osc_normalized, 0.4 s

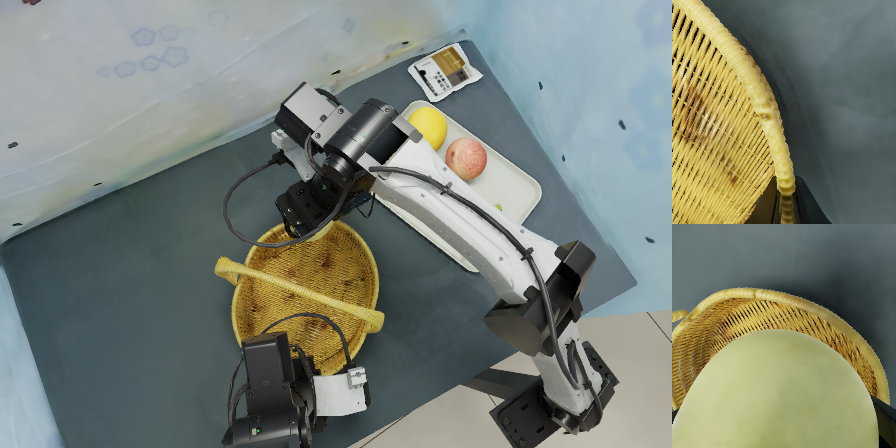R 443 -43 172, 5 37 -93, 7 -93 -36, 76. L 249 88 76, 6 -26 -96, -91 38 -16, 7. Camera 275 23 841, 20 -13 -97, -55 -84 0

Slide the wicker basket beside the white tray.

[0.003, -0.002, 0.002, -0.003, 0.000, -0.005, -0.45, 0.000, 0.003, 0.002, -0.001, -0.005, -0.001, 0.97]
